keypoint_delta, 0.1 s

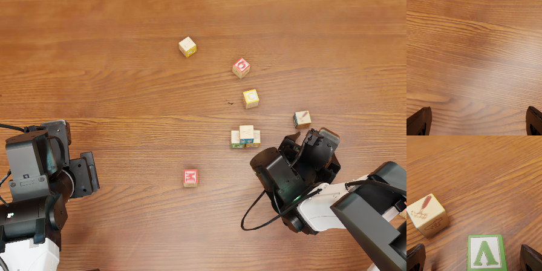R 217 874 299, 43 49 76, 86 5 -51, 72. L -260 755 223, -10 83 55, 98 0 17, 71. Camera 907, -2 94 35, 100 2 0

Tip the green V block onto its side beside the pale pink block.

R506508493495510497504501496 L500500500504501501496500499
